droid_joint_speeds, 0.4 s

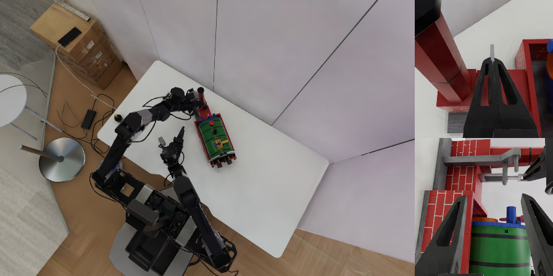R joints 60 159 -93 -54 -44 -77, 408 146 107, 95 28 -13, 14 -4 99, 47. L joints -13 141 -93 -17 -23 13, 577 132 154, 69 -55 -48, -63 -78 -1, 3. Camera 165 -159 1323, 22 14 -97, 53 -85 0

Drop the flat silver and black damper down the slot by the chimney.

[0.00, 0.00, 0.00, 0.00, 0.00, 0.00, 0.51, 0.00, -0.05, -0.02, 0.08, 0.00, 0.00, 1.00]
